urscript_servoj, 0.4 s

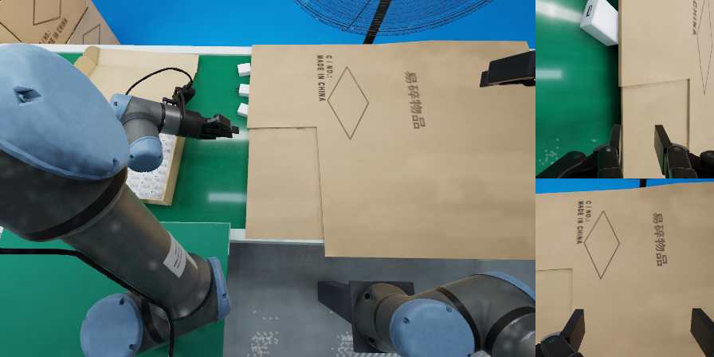R joints -73 -54 -112 -77 82 16, 370 -345 423, 48 -1 -88, -3 -100 -1, 87. L joints -67 -113 -131 -38 41 23, 495 123 15, 16 -76 -63, 0 -64 77, 31. Camera 109 4 760, 31 1 -95, 2 -100 -1
servoj([-1.2755, -0.9362, -1.9498, -1.3490, 1.4299, 0.2783]) # right
rq_move(0) # right
servoj([-1.1771, -1.9801, -2.2817, -0.6714, 0.7086, 0.4075]) # left
rq_move(166) # left

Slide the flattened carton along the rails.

servoj([-1.2810, -2.1447, -2.1537, -0.7402, 0.7454, 0.4204]) # left
rq_move(168) # left
